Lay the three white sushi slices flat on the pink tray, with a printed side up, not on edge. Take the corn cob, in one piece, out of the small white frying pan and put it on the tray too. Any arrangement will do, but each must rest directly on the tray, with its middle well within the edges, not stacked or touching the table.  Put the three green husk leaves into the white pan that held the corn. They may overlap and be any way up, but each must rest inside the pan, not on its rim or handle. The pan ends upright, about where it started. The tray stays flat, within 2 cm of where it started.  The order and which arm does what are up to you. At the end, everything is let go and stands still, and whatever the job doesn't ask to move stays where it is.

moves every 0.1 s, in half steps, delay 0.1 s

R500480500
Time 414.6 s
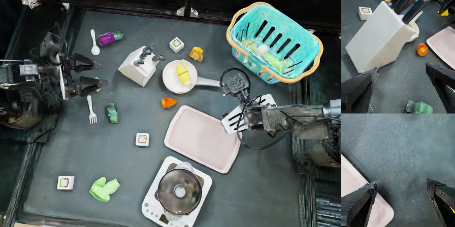C575 R551667296497595532588487545062 L451644318588540524538468413063

R500460503
R475434519504504507492
R448416537507506515492
R416428565510508521495
R395450586513508521500
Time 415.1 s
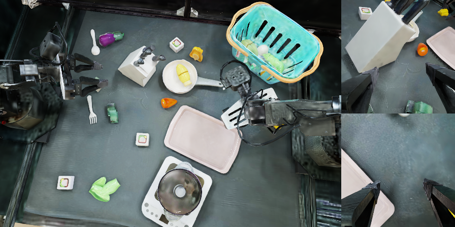C575 R546657300494594535589489544055 L451644318588540524538468413063

R382474599511508519500
R376486602512506516500
R378494603512508516500
R378498603511508519500
R393502590511506519500
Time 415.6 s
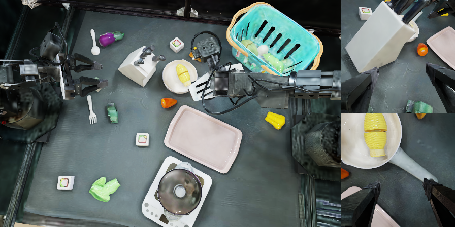C575 R519657322486589542592497538055 L451644318588540524538468413063

R405506580510506518500
R437508555508504512500
R459508535506502510500
R477496522504502507500
R483486514504502507500
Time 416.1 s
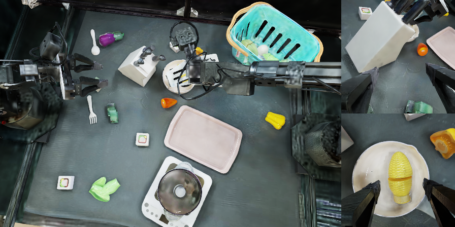C575 R509663329483588545593499537055 L451644318588540524538468413063

R488480513504502507500
R489478512502502506500
R491480511502502506500
R491480511502502506500
R492482509
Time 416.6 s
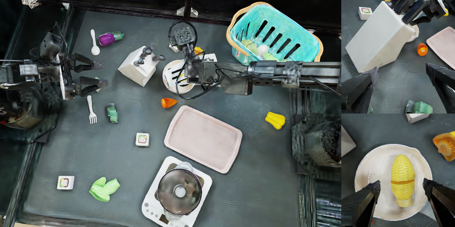C575 R509662330482587545593500537055 L451644318588540524538468413063

R497486508
R495488504
R496488501
R497490500
R498492501
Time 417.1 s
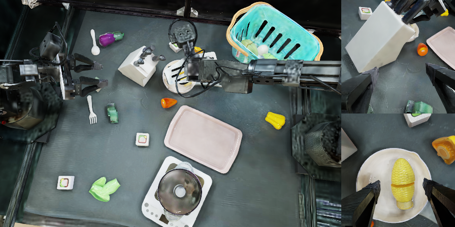C575 R508661331481587546593501536055 L451644318588540524538468413063

R500496500
hold
hold
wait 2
R503516500500498500494
R504528499500494500494
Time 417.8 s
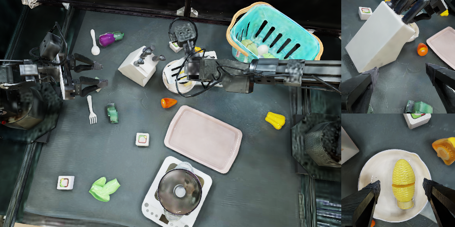C575 R507660331479586546593503537051 L451644318588540524538468413063

R509544498
R513556497
R511558498498500494500
R515560495498500491500
R513544497499500493500
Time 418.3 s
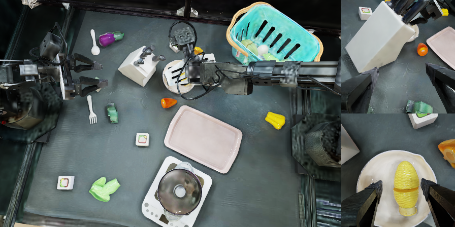C575 R507665332477585547592504539050 L451644318588540524538468413063

R513534494498500494500
R513528494498500494500
R513526494498500494500
R513526494498500494494
R513526494496500493494
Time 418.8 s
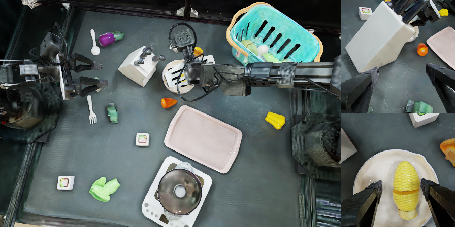C575 R508667333478585547592503538046 L451644318588540524538468413063

R508524491498500494487
R505518490497500497487
R501506492499498498489
R502504493499500498491
R502504493499500498494
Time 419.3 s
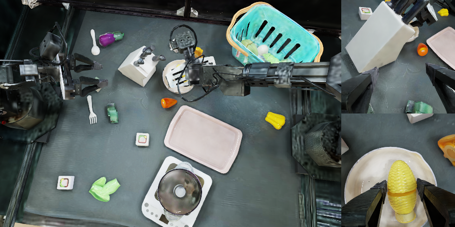C575 R508669332479586546592502538037 L451644318588540524538468413063

R500502494500500497494
R495488491499500498504
R492474488
R489450491
R488430495
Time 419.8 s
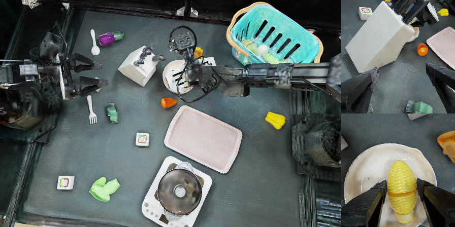C575 R510669330483588545593499538037 L451644318588540524538468413063

R483422504504500507500
R484426512505500509500
R485444513505500509500
R486458512504500507500
R485464513504500507500
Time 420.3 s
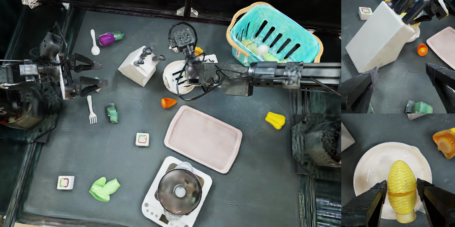C575 R509662329483588545592499538037 L451644318588540524538468413063

R485464513504500510500
R486466512504500507500
R486466512504500507500
R489474512502500506500
R494484508
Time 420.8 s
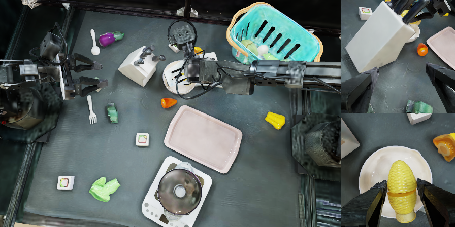C575 R508659329480587545592501539037 L451644318588540524538468413063

R498492507
R500496506
R501498504
R501498504
hold
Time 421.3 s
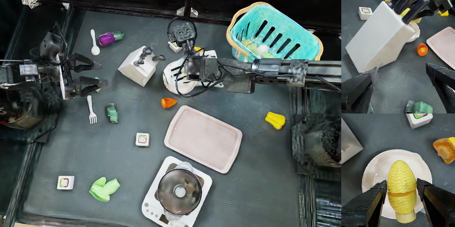C575 R508658330480587546592501538037 L451644318588540524538468413063

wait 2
R502486493
R506470489501502502500
R525476455500518500500
R540494418500532500500
R558516378499540496500
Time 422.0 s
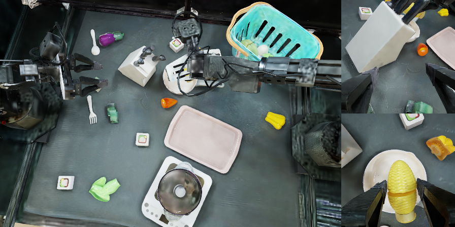C575 R511653326483586548596504527037 L451644318588540524538468413063

R568526362500544494500
R575528361502546493500
R579528365502544493500
R583530367501546492500
R585532366501548492500
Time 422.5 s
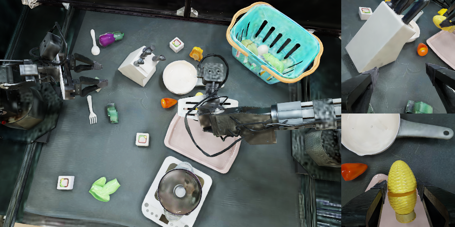C575 R523657296500587549599506489037 L451644318588540524538468413063

R581536374501550492500
R578540382501550492500
R566552414501536489500
R554562443502522487500
R539560474502510487500
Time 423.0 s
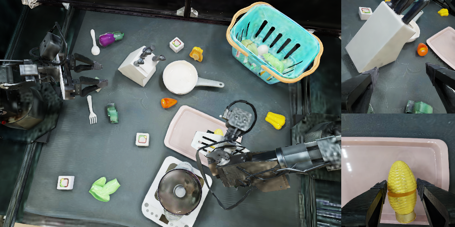C575 R534664272515589543590505458037 L451644318588540524538468413063

R529556491504504489500
R524542497502502490500
R524528500504500489500
R523520502505500490500
R523520502505500490500
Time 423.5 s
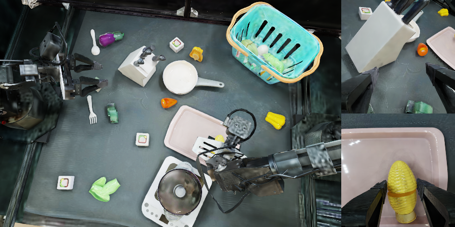C575 R535668271516589543590505457037 L451644318588540524538468413063

R523520502504500489500
R523518502505500490500
R517514501503500492500
R510508499
R508506501
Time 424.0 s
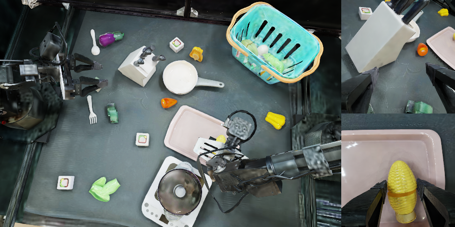C575 R536670272519588544590503457037 L451644318588540524538468413063

R506504500
R508504501
R506504500500500497520
R507504499500500497520
R504502502499500498513
hold
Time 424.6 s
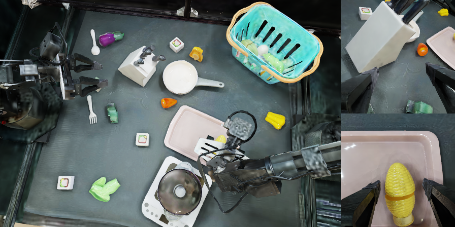C575 R538670272521587545590501457056 L451644318588540524538468413063

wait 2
R496498498
R499478498
R497456500
R492418509498490501506
R482390519495478504506
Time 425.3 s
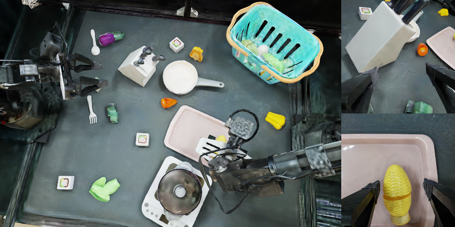C575 R539665272521587545591499459058 L451644318588540524538468413063

R466390561494466505500
R453400602494458505500
R442430635494460505500
R435456648495462507500
R432472651494464508500
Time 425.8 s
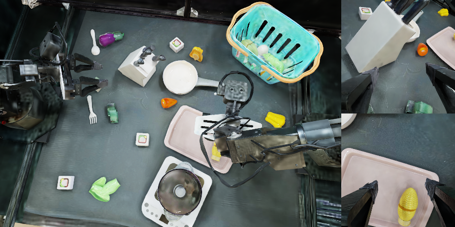C575 R530648295506590544600496495061 L451644318588540524538468413063

R431474652494466508500
R431480652495466507500
R431484652495466507500
R431486652495466507500
R434484653495466507500
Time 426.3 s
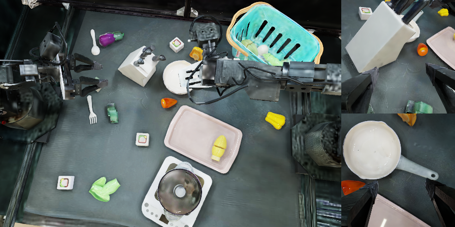C575 R519646324494591540597496523061 L451644318588540524538468413063

R432488654495464507500
R429490654495464507500
R437522642494460508500
R443548629494456508500
R458574592494462508500
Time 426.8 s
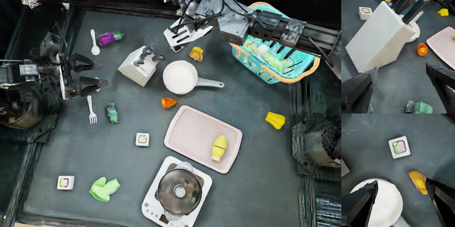C575 R507651355484594531584497555061 L451644318588540524538468413063

R469578562497468508500
R477556531499480508500
R480532520501488510500
R483506514502496509500
R491496513502500506500
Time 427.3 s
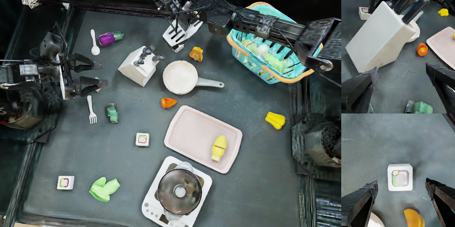C575 R504666361478594524573500568061 L451644318588540524538468414063

R495488512502502506500
R495486512502502506500
R495488512502502506500
R496486514
R498488513
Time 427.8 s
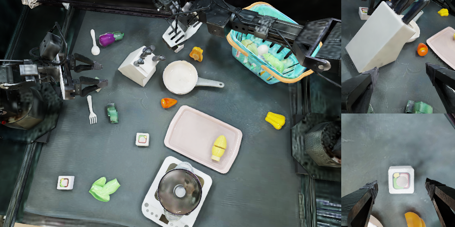C575 R504666361477594524573500568061 L451644318588540524538468414063

R496486511
R495488504
R494490502
R494488502
R496490501
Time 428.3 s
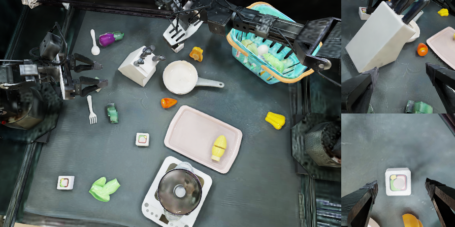C575 R504666362476594525574501568061 L451644318588540524538468414063

R496492498
R497492500
R497494500
R500494500
R499496498
R500496500
hold
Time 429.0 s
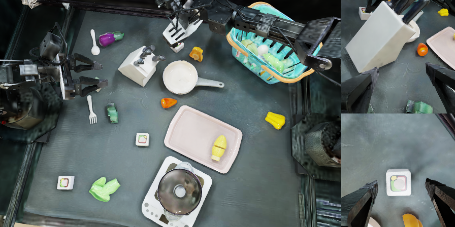C575 R504665363476594525574501568061 L451644318588540524538468414063

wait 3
R499510496
R499522490
R501534489
R501542489
R504546489
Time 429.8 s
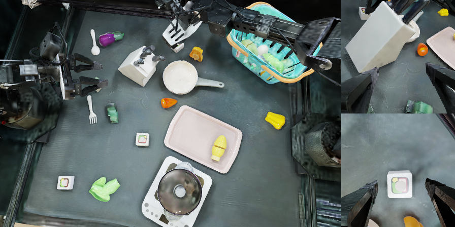C575 R503666362474593527573501568061 L451644318588540524538468414063

R506550489496502495500
R508544491496502495500
R511540491495502494500
R511536491496502493500
R511534491496502493500
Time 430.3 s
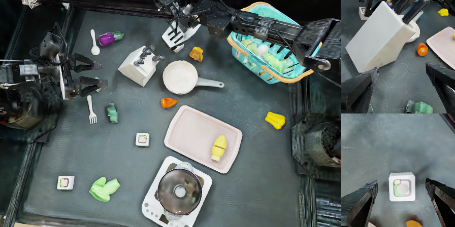C575 R502668362473592527574502567061 L451644318588540524538468414063

R509534489495500494463
R509536489495500494463
R508526493496500495477
R506518495497500497490
R506518495497500497490
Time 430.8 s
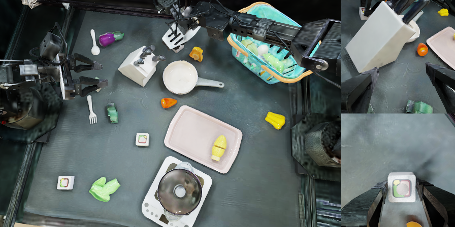C575 R503670362474593527574501567036 L451644318588540524538468414063

R505516496497500497490
R505500496
R503486495
R505464496
R504444499
R498436501
R491430508504500505490
R489440509505498506490
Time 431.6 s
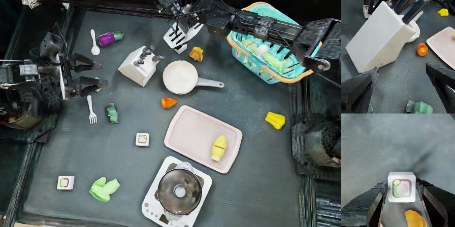C575 R505667360479595523575500566036 L451644318588540524538468414063

R489452509507498508490
R488460508507498508490
R488462508507498508490
R489462509505500506490
R491464508505500506490
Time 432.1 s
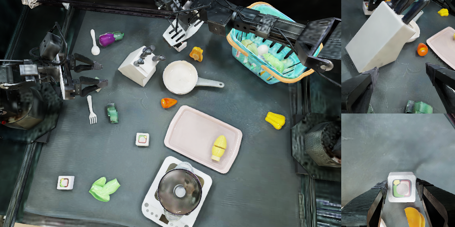C575 R505664360478595524575500567036 L451644318588540524538468414063

R492470507504498505490
R493480504
R495490504
R498496501
hold
